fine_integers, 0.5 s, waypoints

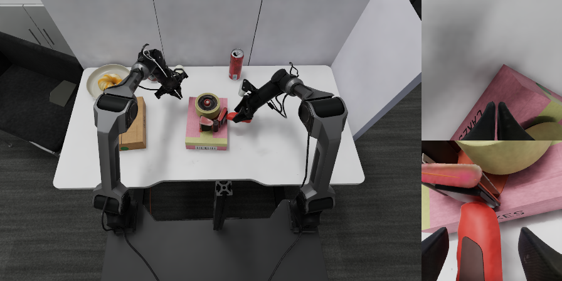R 356 -95 99, -15 66 -74, 91 -20 -36, 60. L 446 135 100, 2 -33 -94, 52 -80 29, 0. Camera -187 14 934, 46 -1 -89, 0 -100 1
35575,-9504,9912,-19880,-13975,-3615,5961,44627,13473,9953,27067,7679,-1006,0

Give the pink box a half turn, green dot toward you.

36817,-10089,17292,-21345,-14009,-6744,6006,44209,12478,10139,27144,7402,-1057,0
